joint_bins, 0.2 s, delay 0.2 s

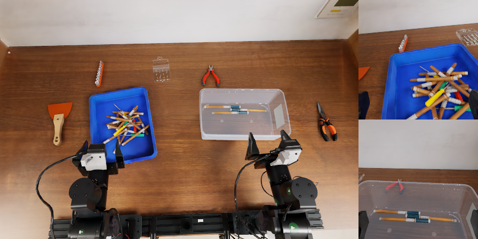R joints -2 2 2 -5 -5 -1, 245 -242 191, 99 5 -9, 6 -100 1, 94. L joints 1 4 2 -9 -3 6, 245 261 150, 97 7 -24, 5 -99 -12, 91. Camera 67 30 794, 37 -2 -93, -3 -100 1

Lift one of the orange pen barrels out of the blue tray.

128 128 128 128 128 128 255 124 159 149 112 128 142 199
